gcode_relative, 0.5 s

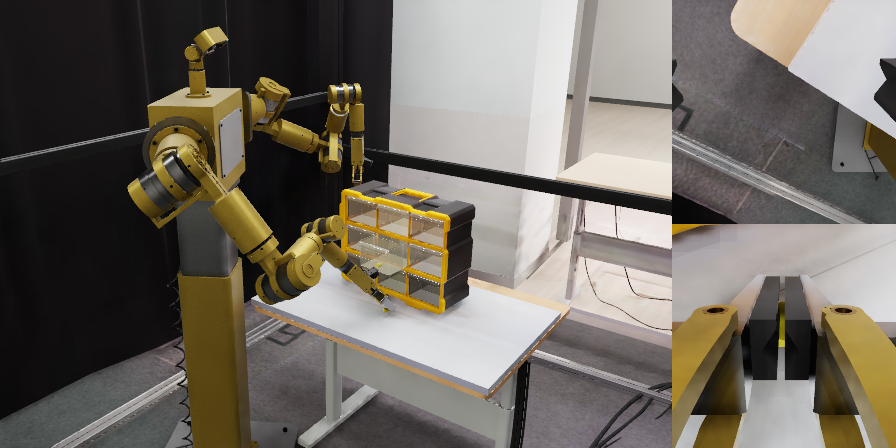R 489 -17 27, 56 40 -73, 54 -84 -4, 2. L 359 482 197, 4 -2 -100, 3 -100 2, 91. Camera 518 -1773 921, -10 93 -34, 99 11 0

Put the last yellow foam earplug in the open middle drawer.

T1 G91 G1 X-50.5 Y-26.9 Z83.9 A-4.3 B4.3 C4.5 S0.0
